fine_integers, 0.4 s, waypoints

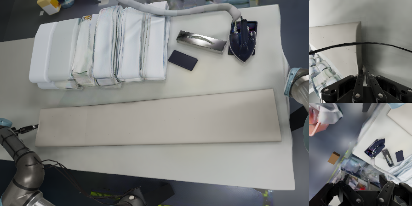R 380 -573 436, 49 2 -87, -3 100 0, 87. L 718 899 37, 10 -70 -71, 37 69 -63, 9. Camera 0 5 1058, 38 13 -92, -45 -84 -31
37959,-57280,43554,-425,26245,102,8746,71798,89931,3683,4576,26673,-10633,908

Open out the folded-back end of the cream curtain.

37961,-57280,43556,-426,26244,102,8751,71808,90214,3229,4637,26643,-10547,13
